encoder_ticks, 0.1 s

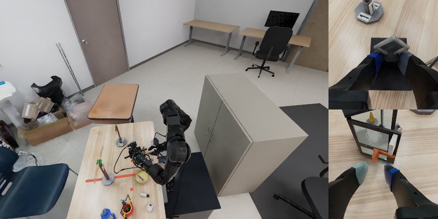R joints -36 12 -25 82 24 -27 36, 157 -141 57, 88 -9 -46, -10 -100 1, 26. L joints -21 -5 53 70 -12 -21 16, 270 -138 118, 29 -80 -52, -94 -34 0, 22. Camera 123 560 1116, -10 -74 -66, -99 13 0
1642,2190,1760,2986,2318,1735,2460,26,1804,1991,2649,2849,1907,1804,2231,22

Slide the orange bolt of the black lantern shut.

1659,2186,1762,2976,2319,1744,2446,25,1804,1991,2649,2849,1907,1804,2231,9
